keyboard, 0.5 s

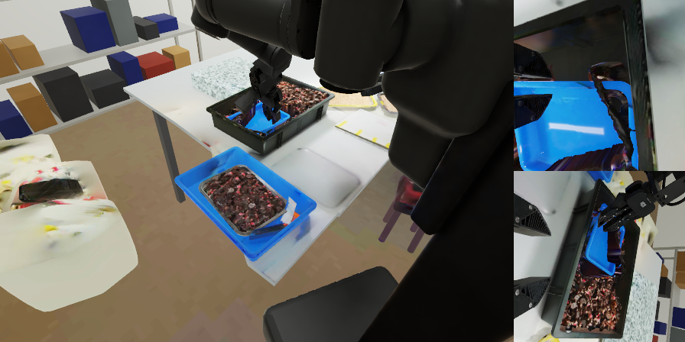R 367 444 913, -78 54 31, 37 1 93, 50. L 60 571 920, 14 92 35, -67 -18 72, 21. Camera 657, 0 67 74, 100 0 0

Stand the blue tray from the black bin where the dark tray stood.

L> a2 f17 x1
